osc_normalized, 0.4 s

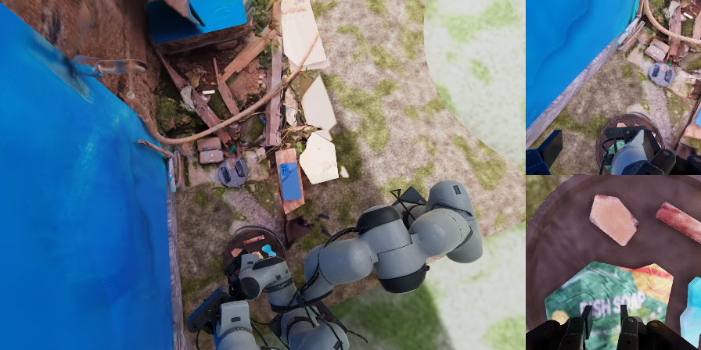R 271 306 101, -2 0 -100, 8 -100 0, 32. L 343 363 502, 47 -2 -88, 2 -100 3, 88. Camera 415 130 1429, 10 -9 -99, -67 -74 0

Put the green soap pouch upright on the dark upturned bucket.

[0.005, 0.000, -0.003, 0.001, 0.009, -0.003, 0.99, 0.000, 0.000, 0.000, 0.000, 0.000, 0.000, -1.00]
